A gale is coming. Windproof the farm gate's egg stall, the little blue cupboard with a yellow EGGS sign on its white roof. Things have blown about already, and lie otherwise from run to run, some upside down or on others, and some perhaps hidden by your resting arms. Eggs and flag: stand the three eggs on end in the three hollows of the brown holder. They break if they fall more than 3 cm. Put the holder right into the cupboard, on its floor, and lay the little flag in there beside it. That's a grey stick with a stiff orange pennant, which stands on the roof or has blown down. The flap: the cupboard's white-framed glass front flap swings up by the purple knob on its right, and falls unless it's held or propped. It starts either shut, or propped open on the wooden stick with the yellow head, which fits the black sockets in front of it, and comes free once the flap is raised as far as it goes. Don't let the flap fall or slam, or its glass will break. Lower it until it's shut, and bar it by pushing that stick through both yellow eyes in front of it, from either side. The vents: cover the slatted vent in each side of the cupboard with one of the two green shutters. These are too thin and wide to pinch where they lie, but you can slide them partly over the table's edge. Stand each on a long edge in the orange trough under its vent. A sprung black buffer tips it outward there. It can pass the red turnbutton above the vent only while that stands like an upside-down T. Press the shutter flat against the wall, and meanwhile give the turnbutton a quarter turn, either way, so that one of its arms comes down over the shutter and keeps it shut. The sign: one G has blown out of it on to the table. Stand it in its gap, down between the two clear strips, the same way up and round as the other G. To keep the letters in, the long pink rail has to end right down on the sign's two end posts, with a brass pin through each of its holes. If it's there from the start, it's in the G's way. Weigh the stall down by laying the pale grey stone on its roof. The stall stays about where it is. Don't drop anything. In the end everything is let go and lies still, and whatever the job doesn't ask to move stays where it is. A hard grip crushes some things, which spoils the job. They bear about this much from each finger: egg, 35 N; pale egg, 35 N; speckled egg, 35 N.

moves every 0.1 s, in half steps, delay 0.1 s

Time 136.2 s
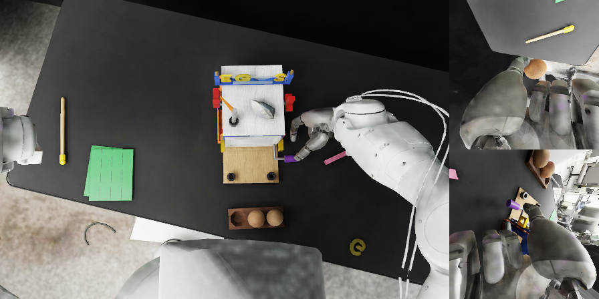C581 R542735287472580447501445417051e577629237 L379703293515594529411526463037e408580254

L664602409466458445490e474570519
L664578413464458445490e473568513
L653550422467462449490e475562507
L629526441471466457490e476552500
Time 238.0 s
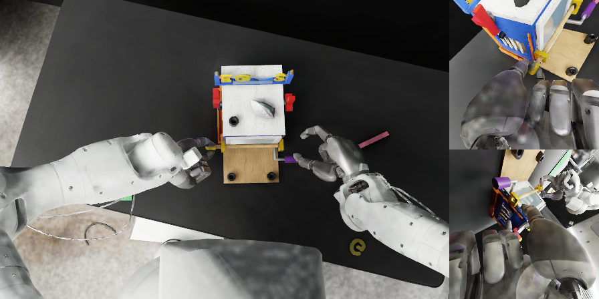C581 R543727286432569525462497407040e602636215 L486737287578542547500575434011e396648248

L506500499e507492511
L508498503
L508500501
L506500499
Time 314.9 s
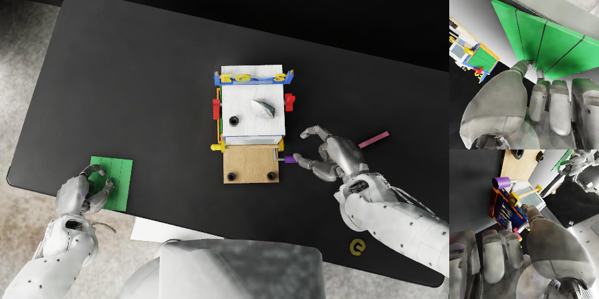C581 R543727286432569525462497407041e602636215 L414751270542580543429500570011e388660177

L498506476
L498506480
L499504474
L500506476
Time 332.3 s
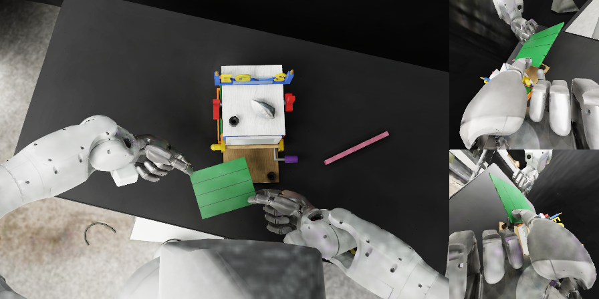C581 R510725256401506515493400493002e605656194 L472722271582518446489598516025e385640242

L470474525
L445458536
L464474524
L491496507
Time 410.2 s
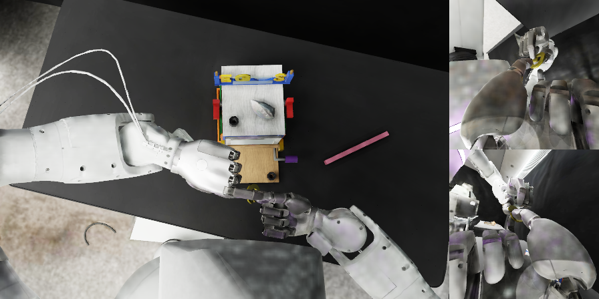C581 R510689255430430516571430507002e600669180 L505683256565572475575433503022e399617260

L504504500
L504504500
L504504498e498514498
L506504499e496516496
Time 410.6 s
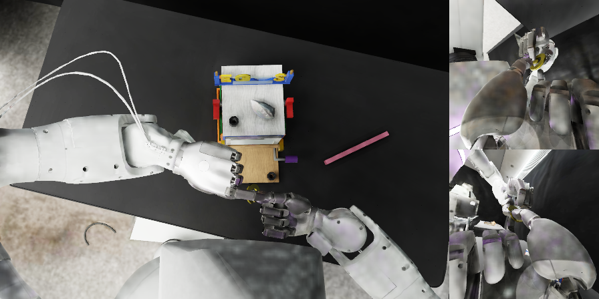C581 R510689255430430516571430507002e600669180 L506684256565572475575433503022e400618260

L504506500
L504506498
L502504498
L500500500500500498478
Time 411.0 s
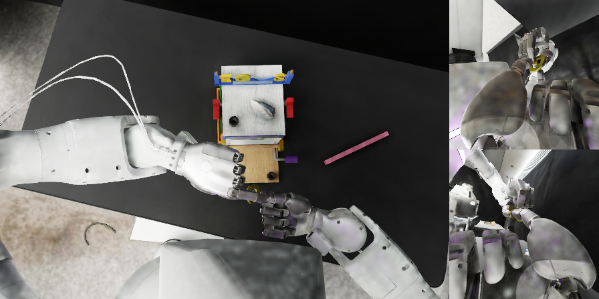C581 R510689255430430516571430507002e600669180 L507685256565572475575434503022e400620260

L500500500500500498478
hold
hold
hold
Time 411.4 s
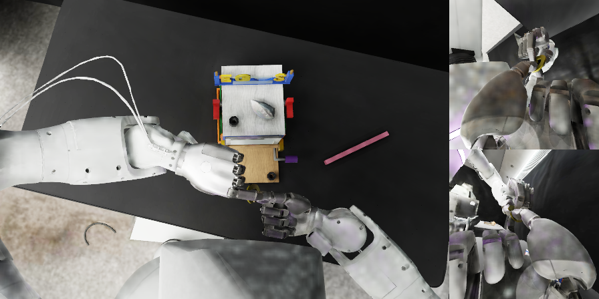C581 R510689255430430516572430507002e600669180 L507685256566571475574433503001e400621260

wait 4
R500500500500500500522
R500500500500500500522
R500500500500500500513
hold
hold
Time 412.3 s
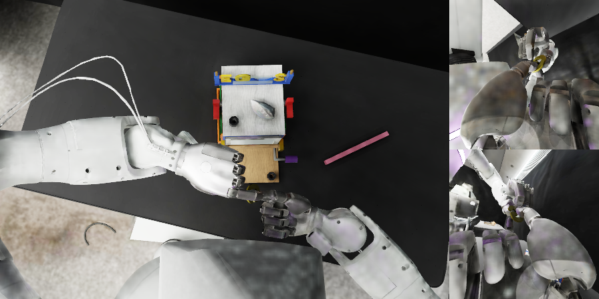C581 R510689255430430516572430507019e600669180 L507685256566571475574433503001e400621260

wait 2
R508508497
R516516496
R518518496
R516516496e509486511
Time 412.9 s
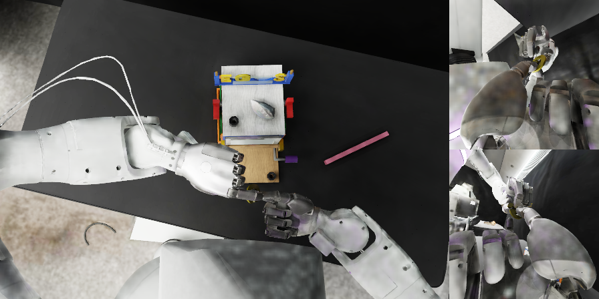C581 R512691255430430516571430507020e601668180 L507685256566571475574433503001e400621260

R512514497e510484515
R512510501
R512510499
R510510497
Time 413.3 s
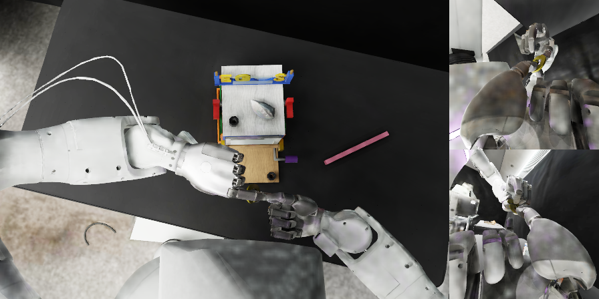C581 R515694254430430516571430507020e602666181 L507685256566571475574433503001e400621260

R510510497e507488511
R508508497e508486515
R508504501
R508506499
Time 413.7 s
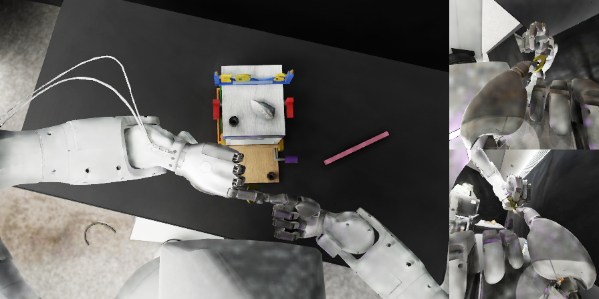C581 R517696253430430516571430507020e603665183 L507685256566571475574433503001e400621260

R506506499
R506506499
R504504498e505488514
R504504498e506486516
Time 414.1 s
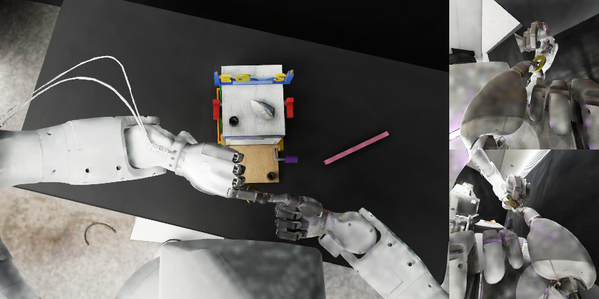C581 R518697253430430516571430507020e603665183 L507685256566571475574433503001e400621260

R506502503
R506504501
R504504500
R504504498
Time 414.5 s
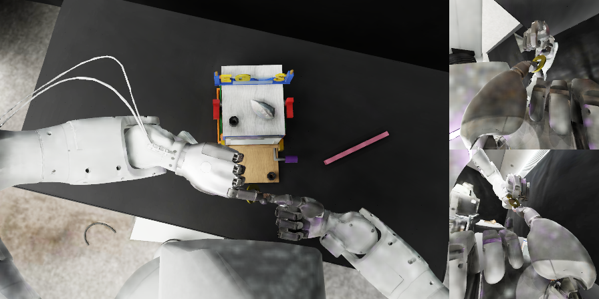C581 R519698253430430516571430507020e604663185 L507685256566571475574433503001e400621260

R504506498
R506506497e503490514
R504504498e506488516
R504502504
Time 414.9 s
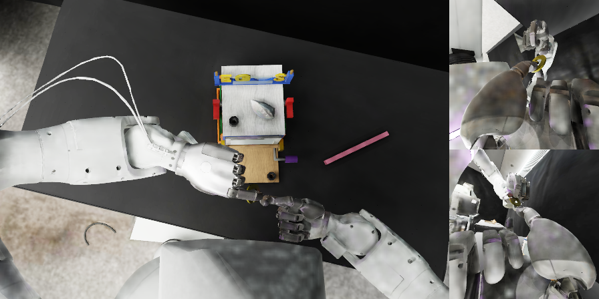C581 R520699252430430516571430507020e604662186 L507685256566571475574433503001e400621260

hold
hold
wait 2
R511498505505498493500 L499498510498494502500
R521498512509498487500 L500494522494486505500
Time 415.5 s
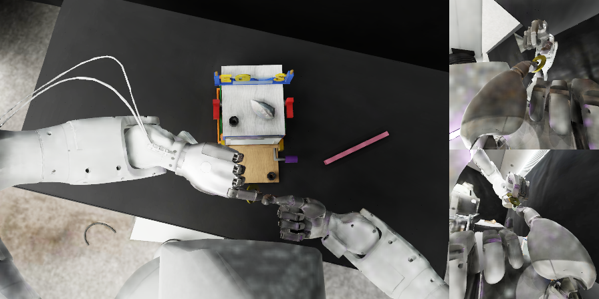C581 R521699253430431515571430507020e604661187 L507685256566571475574433504001e399621260

R526498513509498485500 L500494524492484505500
R523500512509498485500 L500496522492486505500
R524500514509498485500 L500496522492486505500
R524500514509498485500e509476513 L500494524494484505500
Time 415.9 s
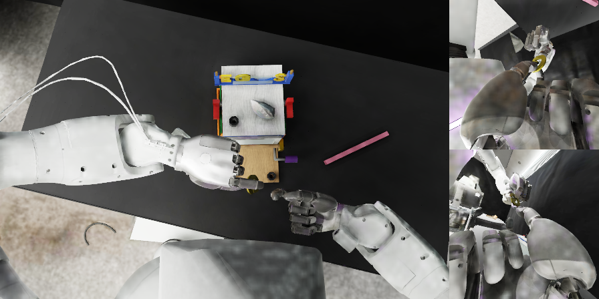C581 R526699255423437509563422503020e606658187 L507684261566572478575436516001e398620259

R524500516509498485500e510474515 L501494526494484505500
R524498516511496485500 L500496524492486505500
R522500514509496485500 L500496524492486505500e491504493
R522500516509498485500 L501496526492484505500e491504493
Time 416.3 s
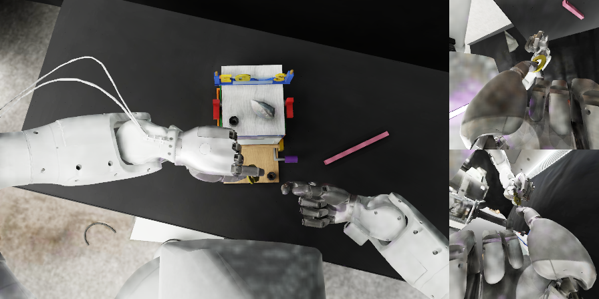C581 R531699258416446504554416499020e608654189 L507683266565574482575440527001e397619258

R522502518509498485500 L500498524492484505500
R522502518509498485500 L502496524494486503500
R522502518509498485500e506478516 L503498526494484503500
R522502518509498485500e504476518 L503498526492484505500
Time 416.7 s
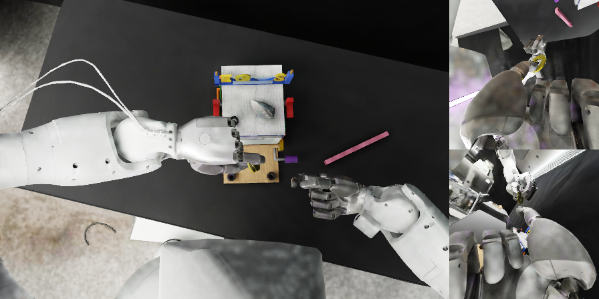C581 R535699262410456499544411494020e608652189 L508682271565574486573444539001e395619257

R520498520511496485500 L503496526492486505500
R520502518511496485500 L503498526492486505500
R518502518509498485500 L503498526492484505500
R518502520509498487500 L503498526494484505500
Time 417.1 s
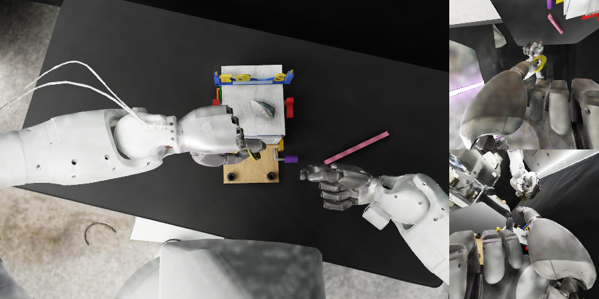C581 R540699266406466494534407489020e609648192 L508682277564576489569449551001e395618257

R520502522509498485500 L503500526494486505500
R518502520509496485500e502478520 L503498526492486505500
R518504520509498485500e500476522 L505498526492486505500
R516500522511498485500 L505500526492486505500
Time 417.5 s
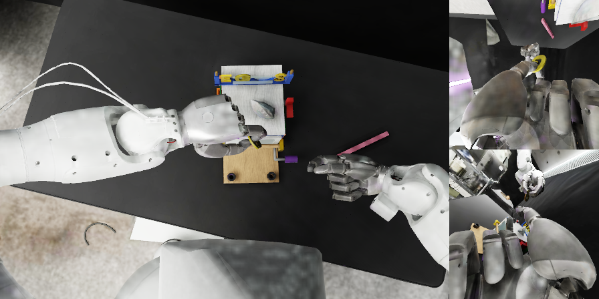C581 R544700270403477491524404483020e609646195 L509682283563578492565454561001e396618258

R516504522509498485500 L505500526492484505500
R516504522509498487500 L505500526494484505500
R509502513505498491500 L501500514496492502500
R509500513505498491500 L501500514496492502500
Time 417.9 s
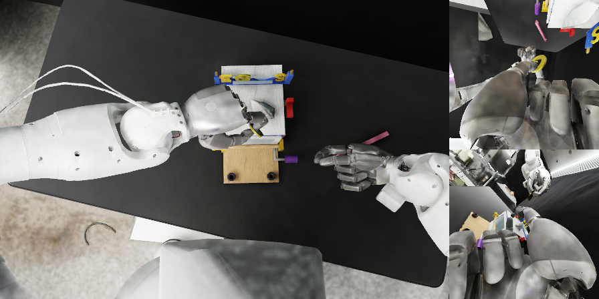C581 R547701274402487488515404478020e609644198 L510682287561579494559459569001e397617259

R514504521509498487500e496480521 L504502522494488505500
R515504525509498485500e496478524 L505502526492486505500
R515502525509496485500 L505500526492486503500
R509502513505498491500 L503500514496492502500
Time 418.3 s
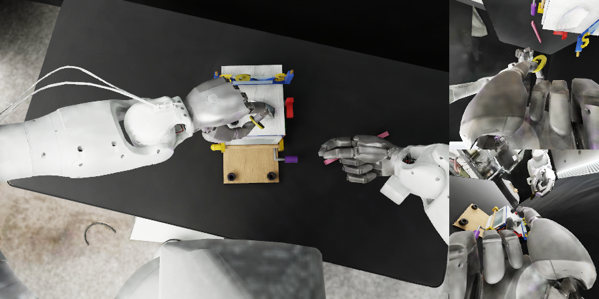C581 R550701279401497486507404472020e608641201 L510682292559580496553464577001e398617260

R507502513505498491505 L503502514496490504500
R512504521509498487505 L504502522494486505500
R513504525509498487500 L504502524494486503500
R513504525509498487500e492484523 L504504524492486505500
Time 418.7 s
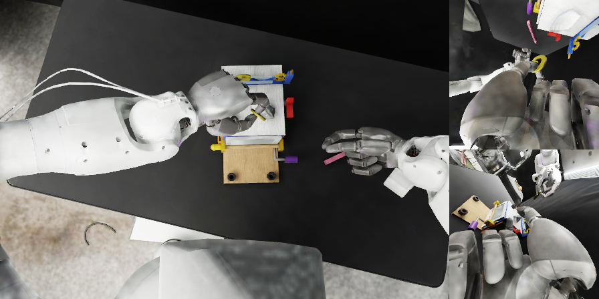C581 R552702282402506484499405468023e607640204 L511682296558582498547469583001e400617261

R506502516505498491500e496484517 L501504514496492504500
R506502518505498489500 L503502514496492502500
R510506523509498487500 L504504522494486503500
R511504525511498487500 L504504524494486505500
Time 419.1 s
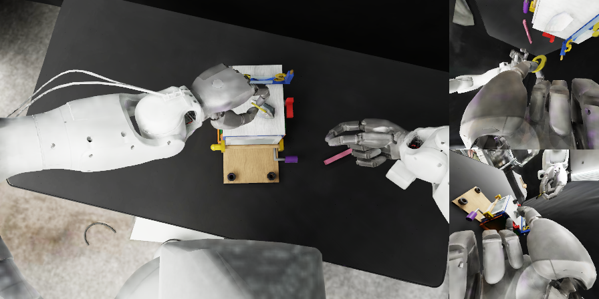C581 R554703287403515483492407463024e606638207 L512683300556583500540473588001e402617262

R511504525509498485500 L504504522492486505500
R506502518505498491500 L503502514496492502500
R506504518505498491500 L503504514496492502500
R506506521507498487500 L504506520492488505500
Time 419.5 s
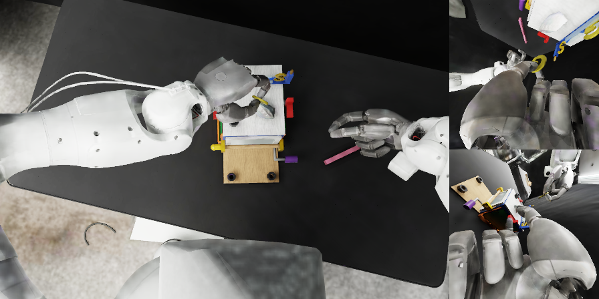C581 R556704291405524482485411458024e605637210 L513683305554584501533478592001e404617263

R507504527509498485500 L506506519492486505500
R509506527509498485500 L506504521494486505500
R506504516505498491500 L503504512496492502500
R504504516505498491500 L503504512496492502500
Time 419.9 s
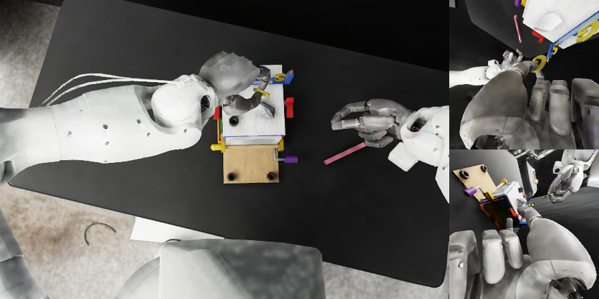C581 R558705296408534482477415453024e603637213 L514685309551586502525483595001e408618265

R504504524509498487500 L504506518494486505500
R505504528511498487500 L504508520492486505500
R505506528509498487500 L504508520492486505500e525488511
R504504518505498491500e490490517 L503506512496490502500e519484508
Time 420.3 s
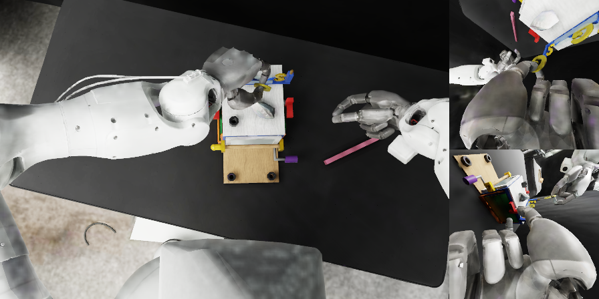C581 R559706301411543483471420447024e601636216 L514686312548588502516489598001e411618266

R502504518505498491500 L505502512496492502500
R503504526509498487500 L504508516494488505500
R501506528509498485500 L506508518494486505500
R503506528509498487500 L504510518492486503500
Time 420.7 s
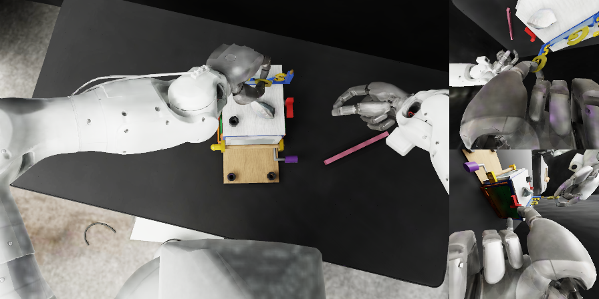C581 R559707306416551484465426443024e599635219 L515687316546589503507493599001e415616268

R502504518505498491500 L503506510494492503500e523482508
R500504518505498491500 L503508510496492504500e527476507
R501506526509498487500 L506504516496488504500
R499504528509498487500 L505510514494486503500
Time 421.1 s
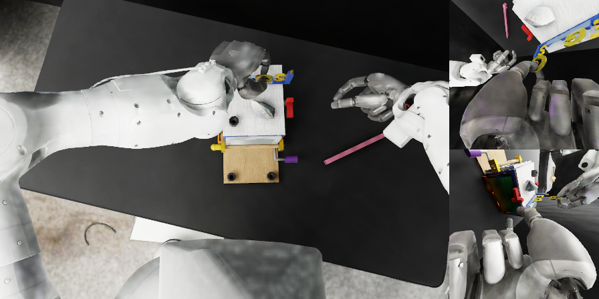C581 R559708310420558485461430440024e596634222 L516689318544590503500497600001e419614269

R499504526509498487500 L505510514492486503500
R498504520507498489500 L503508510494490503500e531476505
R498504518505498491500 L503508508e531470505
R498504522505498489500 L505504512
